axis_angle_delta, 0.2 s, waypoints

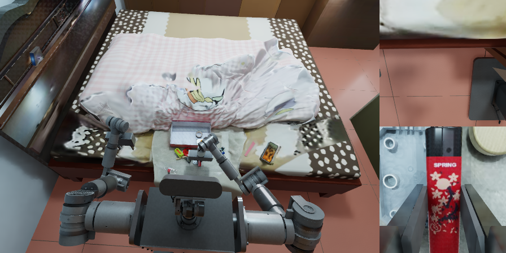R 454 -52 22, 18 -1 -98, -1 -100 1, 19. L 460 423 124, 1 -2 -100, 0 -100 2, 80. Camera -112 5 1263, 56 2 -83, 6 -100 2

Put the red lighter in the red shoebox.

right position: 0.2 0.0 1.0; rotation: -0.88 0.48 -0.04 0.2; gripper: 1.1
